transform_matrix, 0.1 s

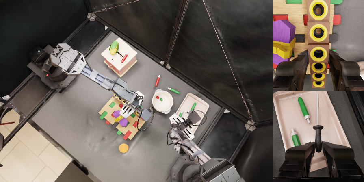R 206 -294 42, 55 -16 -82, -26 -97 2, 12. L 91 -11 63, 1 -1 -100, 100 -2 1, 32. Camera -63 -174 1107, 22 18 -96, 61 -79 -1
right matrix: 0.797 -0.256 0.547 0.206 -0.202 -0.967 -0.158 -0.294 0.569 0.015 -0.822 0.042; gripper: 0.012
left matrix: 0.018 1.000 0.014 0.091 1.000 -0.018 -0.009 -0.011 -0.009 0.014 -1.000 0.063; gripper: 0.032

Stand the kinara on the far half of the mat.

right matrix: 0.790 -0.264 0.554 0.207 -0.208 -0.965 -0.163 -0.295 0.577 0.014 -0.817 0.029; gripper: 0.000
left matrix: 0.015 1.000 0.014 0.090 1.000 -0.015 -0.008 -0.010 -0.008 0.014 -1.000 0.051; gripper: 0.000
